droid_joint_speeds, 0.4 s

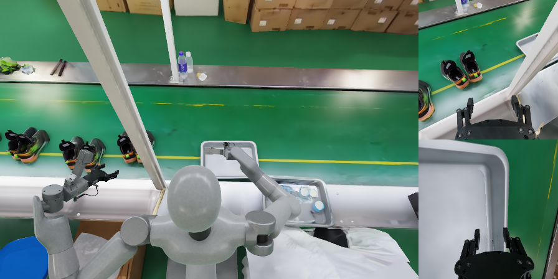R joints 42 35 -52 -97 -36 41 59, 545 -120 60, 58 14 -80, 80 4 59, 43. L joints 70 47 -105 -123 -57 58 -65, 253 415 346, 73 -33 -60, -39 -92 3, 70. Camera -155 -31 1253, 54 1 -84, 3 -100 1

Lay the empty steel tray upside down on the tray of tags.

[0.19, -0.11, -0.05, 0.29, -0.02, -0.06, 0.12, 0.37, 0.00, 0.00, 0.00, 0.00, 0.00, 0.00, 0.00, 0.00]
